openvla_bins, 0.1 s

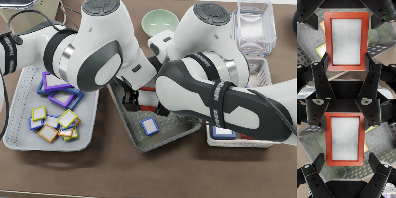R 29 -1 825, -26 44 86, 9 -87 48, 87. L -30 -4 827, 16 49 86, -10 87 -48, 66. Camera 858, -1 -48 -88

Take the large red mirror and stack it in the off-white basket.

128 128 128 128 128 128 255 128 128 128 128 128 128 146
